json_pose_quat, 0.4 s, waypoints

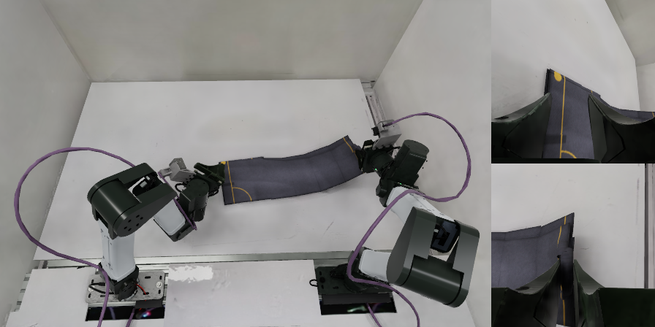R 352 -375 122, 92 15 -37, 18 -98 3, 12. L 339 74 53, 97 -13 -22, 10 -59 80, 39. Camera -107 2 856, 50 -3 -87, -3 -100 1
{"right": {"position": [0.352, -0.375, 0.122], "rotation": [0.038, -0.823, -0.082, -0.561], "gripper": 0.012}, "left": {"position": [0.339, 0.074, 0.053], "rotation": [0.324, 0.715, 0.315, 0.534], "gripper": 0.039}}

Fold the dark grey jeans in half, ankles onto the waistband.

{"right": {"position": [0.344, -0.339, 0.166], "rotation": [-0.025, -0.827, -0.106, -0.552], "gripper": 0.000}, "left": {"position": [0.336, 0.084, 0.058], "rotation": [0.310, 0.726, 0.303, 0.534]}}
